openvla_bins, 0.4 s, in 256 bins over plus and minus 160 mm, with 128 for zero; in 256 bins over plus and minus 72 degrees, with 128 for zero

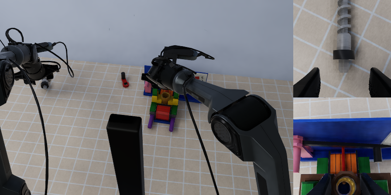R 66 -48 897, 12 8 99, 98 14 -14, 30. L -382 -66 1004, -13 29 95, 95 -23 20, 47. Camera 766, 0 -67 -74

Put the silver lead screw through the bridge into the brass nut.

128 129 129 128 128 128 42 128 128 128 128 128 128 122
